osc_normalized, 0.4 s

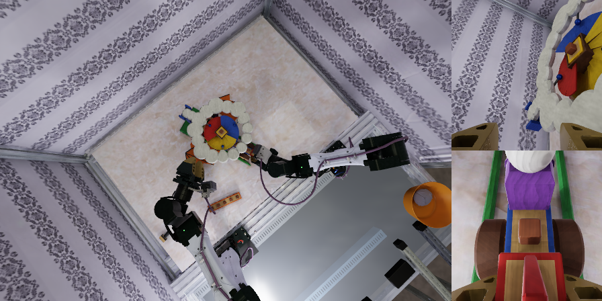R 242 -47 52, 73 29 -62, 38 -93 1, 31. L 356 160 265, 50 -85 -15, -42 -9 -90, 40. Camera 259 98 950, 9 -6 -99, -65 -76 -1

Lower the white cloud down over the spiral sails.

[0.000, 0.000, 0.000, 0.000, 0.000, 0.000, 1.00, 0.075, -0.158, 0.163, 0.042, 0.413, 0.045, 0.16]
